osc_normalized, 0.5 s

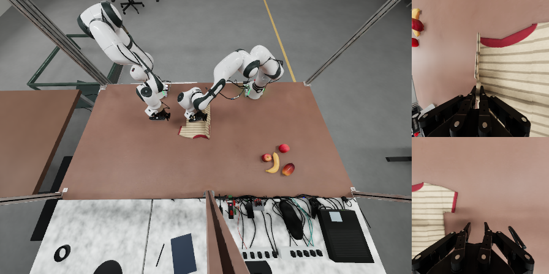R 366 -369 123, 0 0 -100, 2 -100 0, 38. L 352 -13 83, 1 47 -88, -4 -88 -47, 12. Camera 877 -12 1040, -35 1 -94, 1 100 0

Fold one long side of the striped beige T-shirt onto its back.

[0.000, 0.000, 0.000, 0.000, 0.000, 0.000, 0.15, -0.004, -0.002, 0.000, 0.000, 0.000, 0.000, 0.15]
